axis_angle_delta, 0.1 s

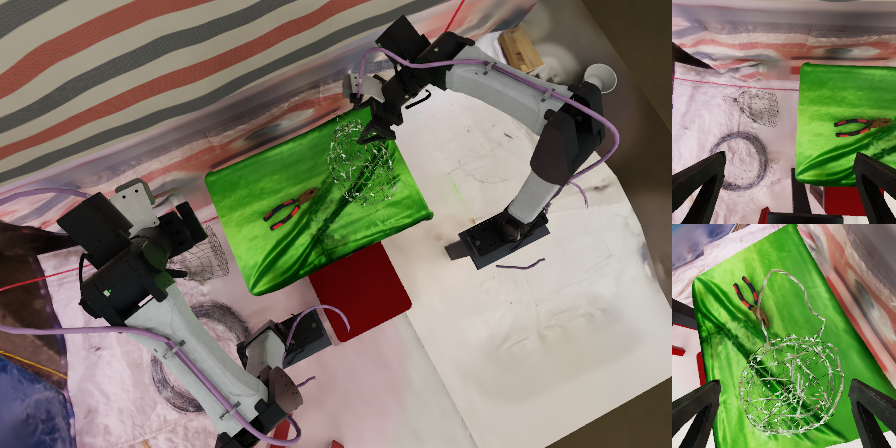R 351 -70 610, 4 67 -74, 90 -35 -27, 90. L 277 361 735, 46 2 -89, 1 -100 -1, 90. Camera 51 138 1387, 15 -8 -99, -44 -90 0

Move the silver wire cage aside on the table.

right position: -0.1 0.6 -1.3; rotation: -0.36 0.80 -0.47 1.4
